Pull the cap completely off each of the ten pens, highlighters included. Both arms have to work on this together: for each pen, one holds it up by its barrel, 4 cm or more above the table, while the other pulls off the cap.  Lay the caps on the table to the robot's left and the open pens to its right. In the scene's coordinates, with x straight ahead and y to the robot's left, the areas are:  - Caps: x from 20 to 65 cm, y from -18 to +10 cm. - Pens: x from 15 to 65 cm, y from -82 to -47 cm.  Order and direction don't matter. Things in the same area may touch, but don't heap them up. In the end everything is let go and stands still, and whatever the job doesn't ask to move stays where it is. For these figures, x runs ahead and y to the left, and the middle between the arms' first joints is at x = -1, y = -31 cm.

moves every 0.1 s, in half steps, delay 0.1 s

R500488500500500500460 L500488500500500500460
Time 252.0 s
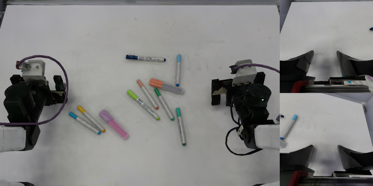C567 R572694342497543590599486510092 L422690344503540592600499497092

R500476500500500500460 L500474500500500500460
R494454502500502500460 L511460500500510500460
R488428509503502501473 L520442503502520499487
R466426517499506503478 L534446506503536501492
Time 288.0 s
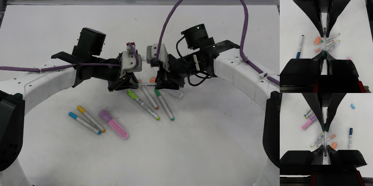C567 R509678335420560500500500600011 L497678336587550499500498400010

R597530495478512483490 L400528497482490515490
R618538496477514479490 L375534498481486518490
R638544497480518476490 L355538506480480520490
R617532492487512483490 L381524503487486511490
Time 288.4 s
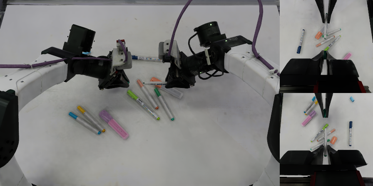C567 R521679337421562501506506600011 L486679339585553501504494400010

R592528488492516490490 L417518508495488504490
R586528491494522496491 L433516526500482500490
R590530494497532497490 L435518544503476497490
R591528504501538497491 L434522557503470497490
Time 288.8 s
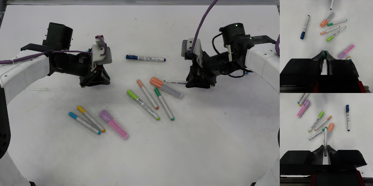C567 R536681338424564507517509598011 L473681343583556507513493401010

R586528512502542499490 L436528563503468497490
R583528515504544499491 L440534566500466496490
R585530521504546499491 L439544564499464496490
R587532520502546499491 L435548565499464496490
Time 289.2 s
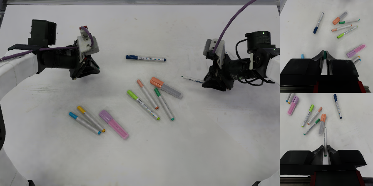C567 R549682339426563524536506593011 L464681353582553522527499404010

R588530522504546499491 L437550565499466496490
R590530521504546499491 L439554564500468496490
R589530520504546499491 L453566550499476496490
R590528521504548499491 L464574540499484498490
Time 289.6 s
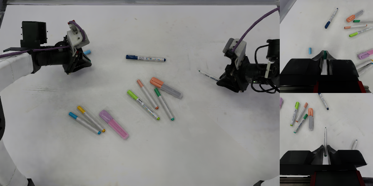C567 R563685342433561541555504583011 L456687363578552535541499409010

R590528521504548499491 L476566522497490499490
R590528521504548499491 L483554513497494499490
R564524516501536497491 L488532507
R557528515501530497491 L487520505
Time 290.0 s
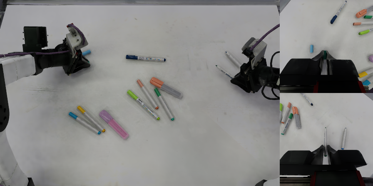C567 R576687345443559557572503569011 L453694366577552538545499411010

R547534512501526497491 L487518501
R547542506499524498490 L487520499
R541554501496520500490 L489520498
R530558499493514498490 L489520498
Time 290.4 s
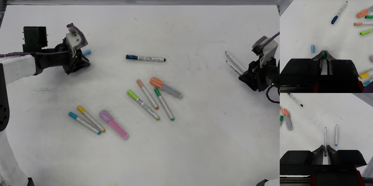C567 R582687348450557565579499562011 L453694367577551539545500411010

R518564495491508499490 L490520495
R512564491491506499490 L493516494
R512560491491506499490 L498510494
R511556489491506499490 L502506493
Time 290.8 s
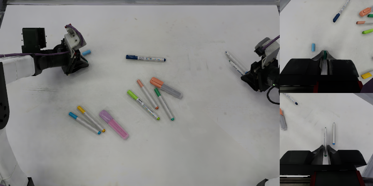C567 R585690349451557566580499559011 L452696367576551539547499412011

R509556490491506499490 L502504495
R506558489491504499490 L503502497
R506556487491504499490
R505552485491504499490
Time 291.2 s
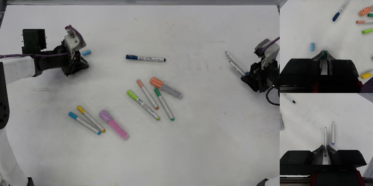C567 R586692350452557567581499559011 L451697367576551539547498412011

R502546484491504499490
R503540486491504499490
R503540486491504499490
R502540484491504499490
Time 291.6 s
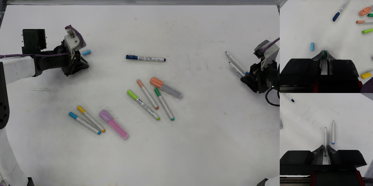C567 R586694350452557567581499559011 L451697367576551539547498412011

R503536486491504499490
R503524490496504500490
R504508499
hold
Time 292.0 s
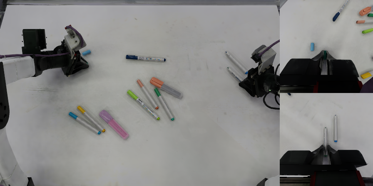C567 R586699347453560565582502558011 L451697367576551539547498412011

hold
hold
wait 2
R497500499498500501516 L500500500502500499522
R497500499498500501516 L498500501502500499522
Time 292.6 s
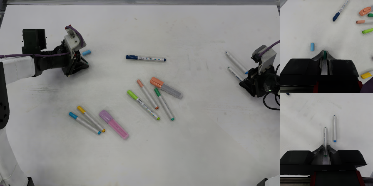C567 R586699348454559566582500557011 L451697367576551539547498412011

R497500499498500501515 L500498500500500500520
hold
hold
hold
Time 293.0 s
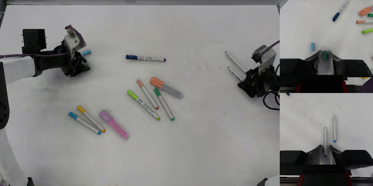C567 R586699348454559566582501557026 L451697367576551539547498412032

hold
R499486498
R499472498 L500498500
R500446500 L500488500
R501418502 L500480500
R495400508504496499500 L500462500
R486394509507494497500 L499442503
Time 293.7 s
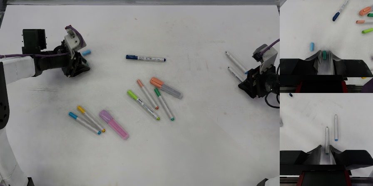C567 R586695346453561564582503557026 L451697366576552539547497412032

R460422500504490499500 L501416504
R434448491502486499500 L502390506509502501500
R414468488500480500500 L513390489509512501500
R408476488502480499500 L521402471508520499500
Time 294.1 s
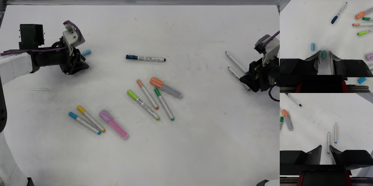C567 R581684346451560563580502560026 L451690366576552538547496412032

R410486483502480499500 L533428447504532499500
R410494479500482500500 L545444427501540497500
R412494482502482499500 L557456418502546495500
R413492486504482499500 L559460413504550494500
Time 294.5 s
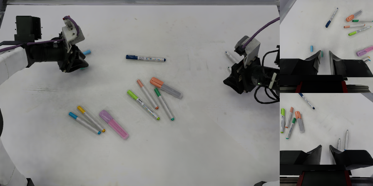C567 R567684343444561556573503569026 L454683361579553530537496407032

R413488490508482499500 L559462413506548493500
R414488494508482499500 L559462413508546493500
R414486494510482498500 L557458414508540493500
R413486497510482498500 L556454412507534491500
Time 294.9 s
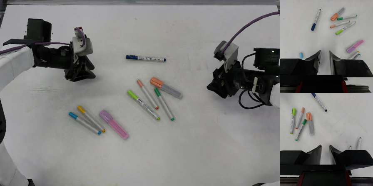C567 R553685340439562548565505576026 L462682350584553513517496402032

R415490496510484498500 L547458420505526490500
R419492496509486501500 L536468431501520491500
R442492501509492501500 L525474452501514491500
R452498503509496501500 L515480466500510494500
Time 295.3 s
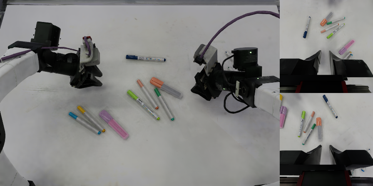C567 R540685338435563543557504582026 L468679341585552504506498400032

R459502505507498502500 L510482475500508494500
R458504503507496502500 L509480477500506494500
R461504504507496502500 L507480480500506494500
R470506505506498500500 L507480480500506494500
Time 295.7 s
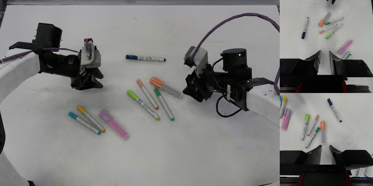C567 R535686337434562542555503583026 L469679340585552503505498400032

R479506506 L508482482500504494500
R481504507 L506488487500504494500
R481504505504498500500 L503496492
R478506504
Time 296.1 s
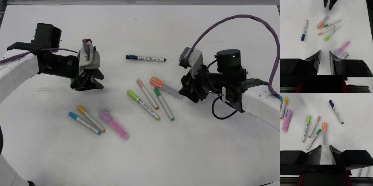C567 R531686337434562542555502584026 L470676338587550501503498400032

R475506503
R478506504 L498504501
R482504505 L499506503
R490502506 L499504503
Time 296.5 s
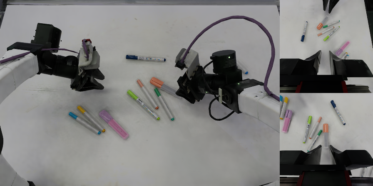C567 R529687336433562541554502584026 L470676337587549501502498400032

R491502505 L499504503
R491500505 L499504503
R491502505 L499504503
R493500505 L499504503
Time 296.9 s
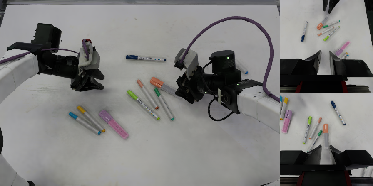C567 R528687336434562542554502584026 L470676337587549501502498400032

R495500504 L499504503
L499504503
L498504501
L498504501
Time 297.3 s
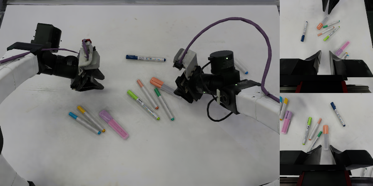C567 R527687337433561543554501584026 L470676337587549501502498400032

L500504500
L500504500
L500504500
R498510501500498500514 L498504501
R496520501500496500515
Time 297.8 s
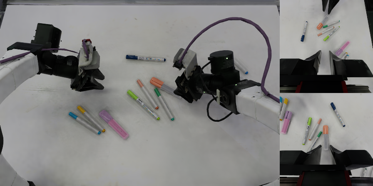C567 R527687337433561543554501584028 L470676337587549500502498400032

R495532504500496500511
R493538505
R491530505503494501500
R492522507505494502500
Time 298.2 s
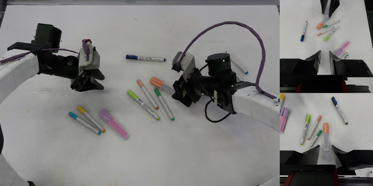C567 R527692337433562541554502584040 L470676337587549500502498400032

R495512508507496502500
R496510506507496502500
R495510504505496502500
R495508504505496502500
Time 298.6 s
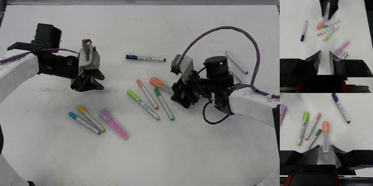C567 R527697337433562541554502584040 L470676337587549500502498400032

R495510504504496500500
R496510501504496500500
R497506503504496500500
R498504501
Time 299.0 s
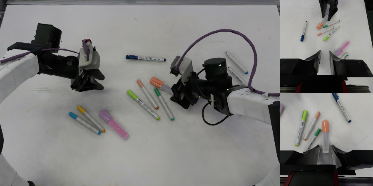C567 R527699338433562541554502584040 L470676337587549500502498400032

hold
R499502496
R499502496
R499504496
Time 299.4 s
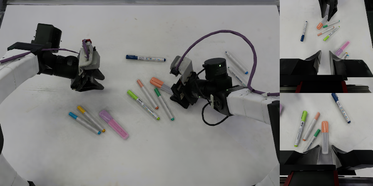C567 R527699338433561542554501584040 L470676337587549500502498400032

R499504496
R499502496
R499502496
R499502496
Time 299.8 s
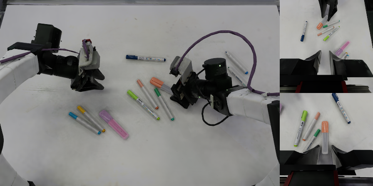C567 R527699338433561542553500585040 L470676337587549500502498400032

R499502496
R500502496
R500502496
R499502496
R500502496498498501460 L500500500501500502523
R501502497498500501460 L500500500501500502523
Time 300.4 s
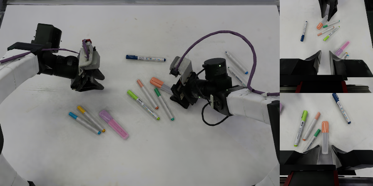C567 R526699338432561542552500585034 L470676337587549500502498400034

R501502497498500501473 L500500500501498502517
R501502497498500501479
R501502497498500501479
R502502499498500501479 L500496504
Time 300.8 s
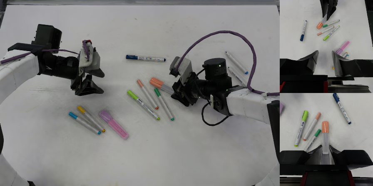C567 R526699338432561541552500586022 L470677337587550500502498400054

L501494504
R502490499 L501494502
R502478499 L501494502
R502452499 L500494500
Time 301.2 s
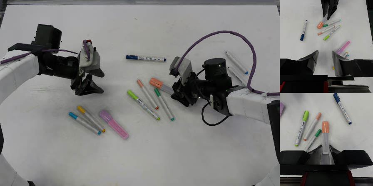C567 R526699338432560541551500586022 L470677337587550501503498400054

R502426499 L500494500
R501402504 L500494500
R498380516507500502490 L500494500
R488382524511492502490 L504494500
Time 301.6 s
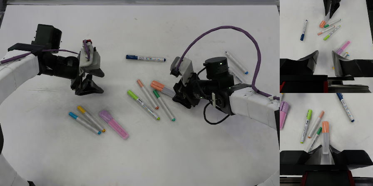C567 R527696334432564537551505586022 L470677338587550501503498400054

R478398521512482504490 L510494498
R466426513510468503490 L531492497502502499500
R459446505508458503490 L552492495
R451458501508450503490 L570494493500504500500
